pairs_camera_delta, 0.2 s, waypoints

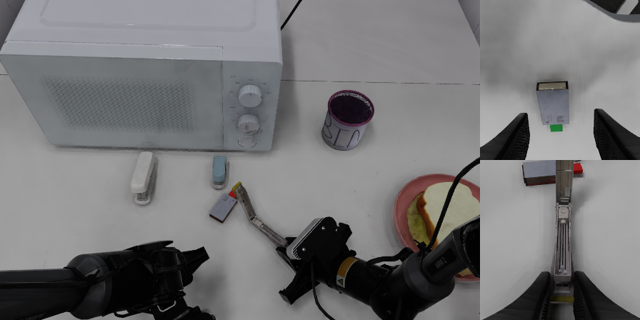R 85 156 736, -58 -12 81, 69 -61 40, 18. L -133 194 658, -18 31 93, -86 41 -30, 49. Camera 708, 2 -56 -83

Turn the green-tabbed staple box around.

R: position x=+3 y=+4 z=+2 rotation rx=-0.7 ry=+0.4 rz=+1.3 grip=-13 | L: position x=+4 y=+0 z=+2 rotation rx=+0.2 ry=+0.3 rz=+1.0 grip=+1
